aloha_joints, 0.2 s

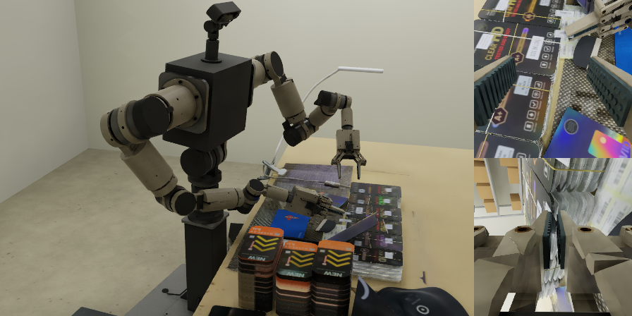R joints 117 -116 33 49 -54 -27 -24, 508 55 60, 77 53 -36, -29 -20 -93, 4. L joints -117 -79 123 -116 -43 82 19, 501 187 143, 27 -69 -67, -93 -36 0, 60. Base. Camera 939 -1608 871, -41 84 -34, 90 44 0
[-2.046, -1.386, 2.154, -2.033, -0.748, 1.427, 0.335, 0.79, 2.050, -2.018, 0.576, 0.853, -0.950, -0.475, -0.414, 0.06, 0.000, 0.000, 0.000]

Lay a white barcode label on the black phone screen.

[-2.046, -1.386, 2.154, -2.033, -0.748, 1.427, 0.335, 0.77, 2.051, -2.019, 0.574, 0.868, -0.917, -0.488, -0.447, 0.00, 0.000, 0.000, 0.000]
